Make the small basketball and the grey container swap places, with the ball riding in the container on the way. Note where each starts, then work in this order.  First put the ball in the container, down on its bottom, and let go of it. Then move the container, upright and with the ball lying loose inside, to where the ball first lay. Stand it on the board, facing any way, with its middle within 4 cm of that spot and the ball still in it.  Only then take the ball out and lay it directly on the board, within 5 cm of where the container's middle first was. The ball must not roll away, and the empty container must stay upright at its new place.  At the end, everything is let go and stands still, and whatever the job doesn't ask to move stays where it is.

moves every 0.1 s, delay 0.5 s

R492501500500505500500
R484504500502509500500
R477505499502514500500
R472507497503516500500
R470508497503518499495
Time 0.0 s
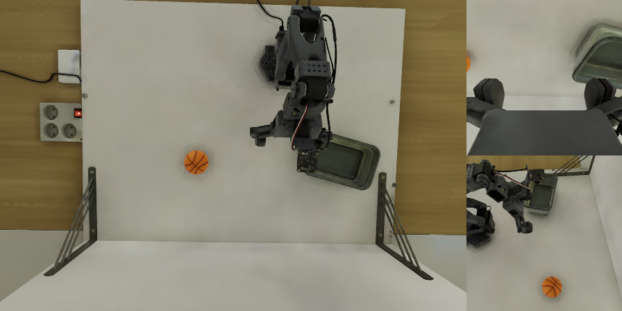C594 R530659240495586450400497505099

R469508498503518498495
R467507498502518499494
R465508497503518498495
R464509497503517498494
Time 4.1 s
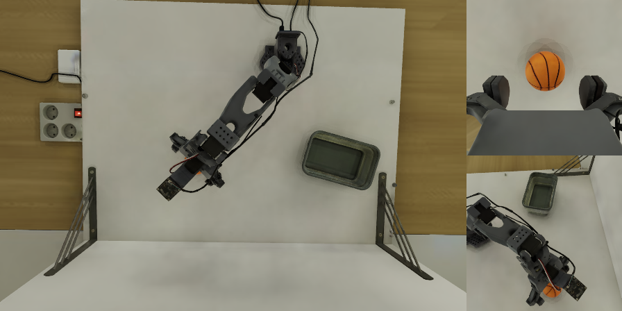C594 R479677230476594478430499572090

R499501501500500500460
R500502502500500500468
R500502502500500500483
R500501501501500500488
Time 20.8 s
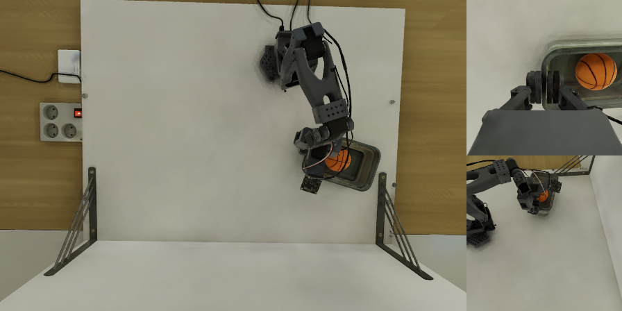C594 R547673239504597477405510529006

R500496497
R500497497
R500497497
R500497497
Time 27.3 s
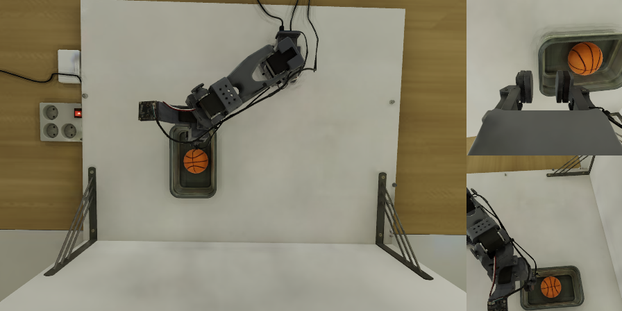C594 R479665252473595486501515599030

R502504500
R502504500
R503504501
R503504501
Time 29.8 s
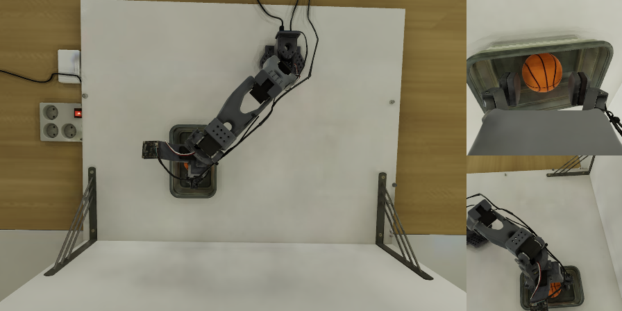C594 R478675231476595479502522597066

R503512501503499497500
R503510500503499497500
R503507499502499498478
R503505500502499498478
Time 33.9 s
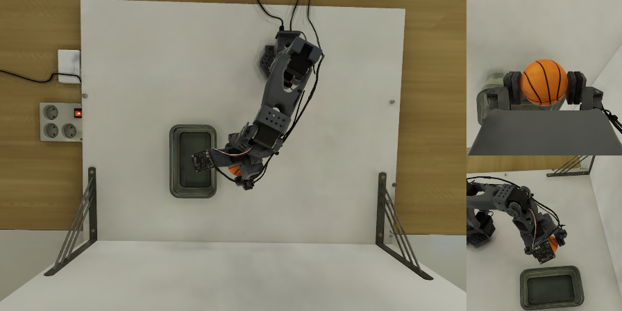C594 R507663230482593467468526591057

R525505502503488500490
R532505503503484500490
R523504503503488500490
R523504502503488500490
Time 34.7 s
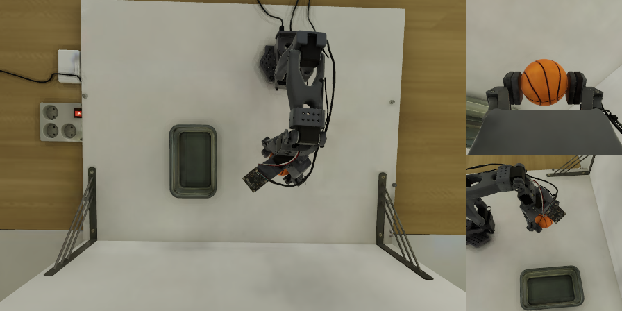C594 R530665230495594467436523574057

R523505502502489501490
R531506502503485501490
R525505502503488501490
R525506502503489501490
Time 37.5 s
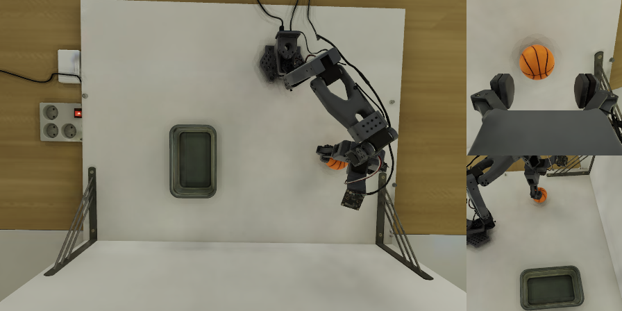C594 R566662232516594469406524525080

R499502501
R499502502
R499502501
R500502501
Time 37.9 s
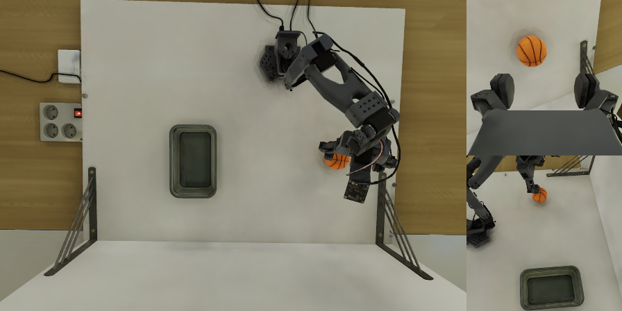C594 R566657233520591463407530523080

R499502501
R499502501
R499502501
R500502502
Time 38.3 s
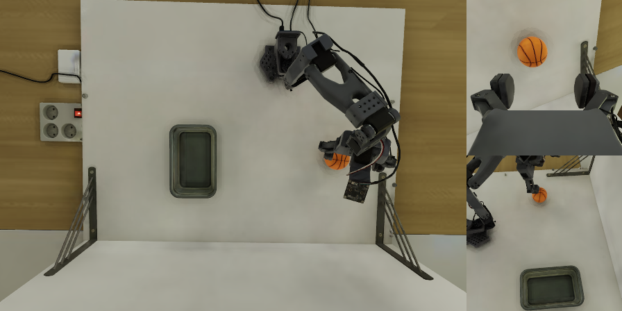C594 R566657233520591463407529523080

R500502502
R499502501
R499503501
R499503501
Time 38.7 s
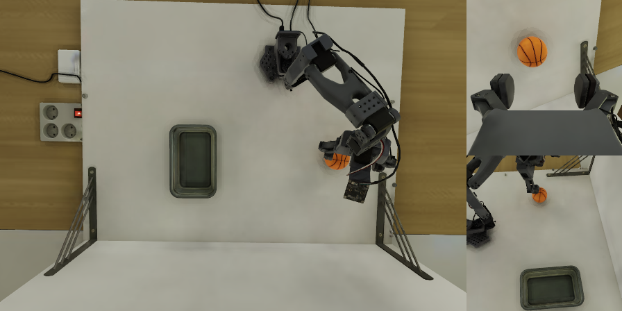C594 R566657233520591463407529523080

R499502501
R499502501
R499502501
R500502501
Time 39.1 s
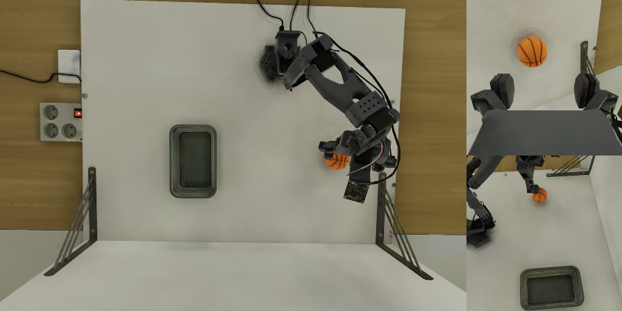C594 R566657233520591463407529523080

R499503501
R499502501
R499502501
R499502501
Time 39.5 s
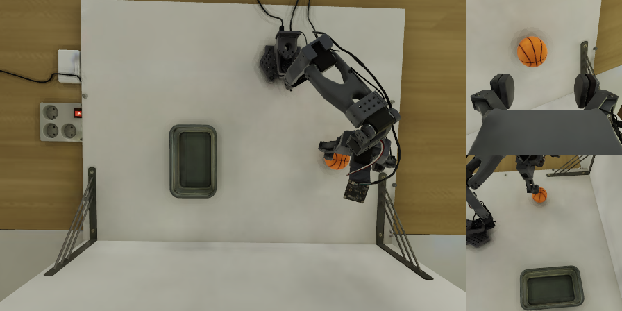C594 R566657233520591463407529523080

done
